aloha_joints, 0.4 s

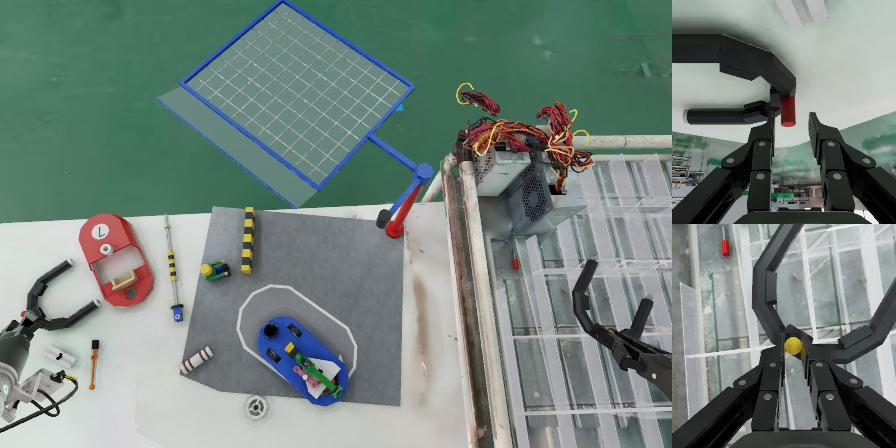R joints 127 -18 -106 75 -86 -53 98, 519 -461 228, 51 6 -86, -6 -99 -11, 13. L joints -90 49 108 -43 135 25 4, 533 631 48, 48 43 -76, -66 75 1, 27. Camera 447 23 918, 34 -3 -94, 3 -100 4
[-1.568, 0.848, 1.885, -0.757, 2.349, 0.444, 0.074, 0.27, 2.225, -0.310, -1.844, 1.303, -1.492, -0.926, 1.710, 0.13]

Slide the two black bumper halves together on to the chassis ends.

[-1.533, 0.928, 1.909, -0.565, 2.155, 0.354, 0.244, 0.27, 2.225, -0.310, -1.844, 1.303, -1.492, -0.926, 1.710, 0.00]
